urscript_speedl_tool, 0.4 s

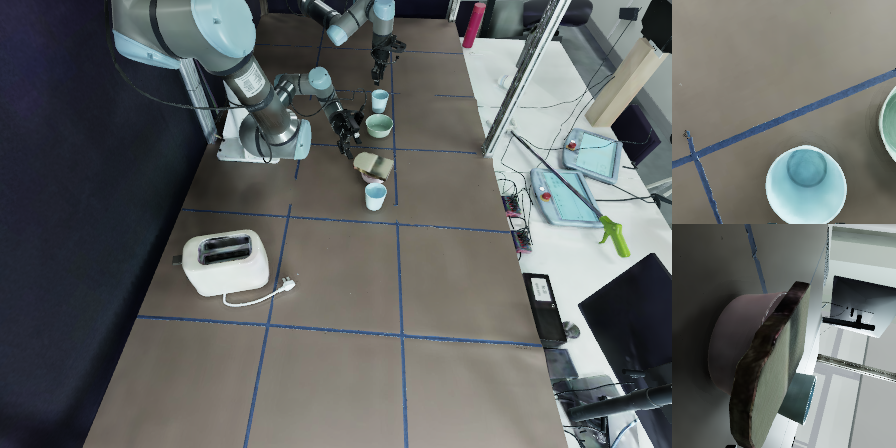R 80 914 985, 39 23 -89, 29 -95 -12, 87. L 192 860 1376, 5 99 9, -42 11 -90, 40. Camera 1015, 1 82 58, 100 -1 0

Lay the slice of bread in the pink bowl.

speedl(in_tool([-0.020, 0.050, -0.021, 0.00, 0.00, 0.00]), a=5) # right
rq_move(0) # right
speedl(in_tool([0.000, 0.000, 0.000, 0.00, 0.00, 0.00]), a=5) # left
rq_move(140) # left
